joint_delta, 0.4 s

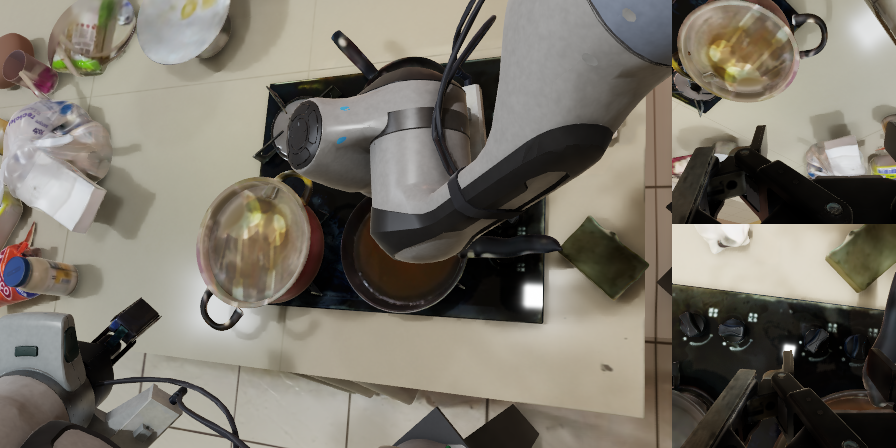R joints 37 -6 13 -141 -1 115 -2, 242 -52 170, -20 -29 -94, -80 60 -2, 60. L joints 5 -63 6 -160 2 125 7, 346 389 402, 48 0 -88, -2 100 -1, 88. Camera -5 -6 963, 42 16 -90, -59 -70 -40

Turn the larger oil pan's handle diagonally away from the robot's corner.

R524464525466569482573501
